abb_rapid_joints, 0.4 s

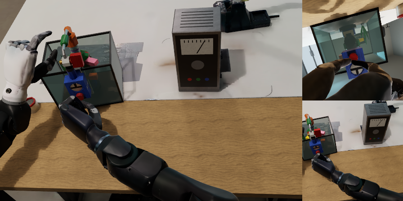R joints -45 2 64 25 -132 13 0, 472 184 107, 90 34 -27, -28 93 25, 0, tips -19 84 178, -21 115 185, -26 87 129, -44 91 126, -64 96 121. L joints -32 35 -25 19 53 -2 55, 539 237 243, 85 -51 -9, 3 -12 99, 47, tips 10 90 158, 9 164 163, 19 114 109, 37 109 105, 54 114 103. Camera 12 -189 710, 60 23 -76, 19 -97 -14
T_ROB_R: MoveAbsJ [-45.3,2.1,63.5,24.6,-131.6,13.1,0.1], vmax, fine, tool0;
T_ROB_R: g_MoveTo 0.0;
T_ROB_R: Set_thumb [-19.0,83.8,178.3];
T_ROB_R: Set_index [-21.2,114.8,185.1];
T_ROB_R: Set_middle [-26.3,87.1,128.5];
T_ROB_R: Set_ring [-43.8,90.8,126.4];
T_ROB_R: Set_little [-64.5,96.0,121.0];
T_ROB_L: MoveAbsJ [-31.6,35.3,-24.6,19.1,52.9,-2.2,54.8], vmax, fine, tool0;
T_ROB_L: g_MoveTo 47.3;
T_ROB_L: Set_thumb [9.9,89.9,158.4];
T_ROB_L: Set_index [8.9,163.7,163.4];
T_ROB_L: Set_middle [19.4,114.2,109.3];
T_ROB_L: Set_ring [36.5,109.3,105.4];
T_ROB_L: Set_little [54.0,113.6,103.0];

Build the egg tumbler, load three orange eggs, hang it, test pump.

T_ROB_R: MoveAbsJ [-45.4,2.5,63.9,26.1,-132.4,14.2,-1.3], vmax, fine, tool0;
T_ROB_L: g_MoveTo 52.4;
T_ROB_L: Set_thumb [9.9,90.0,158.4];
T_ROB_L: Set_index [8.9,163.4,163.4];
T_ROB_L: Set_ring [36.5,109.4,105.2];
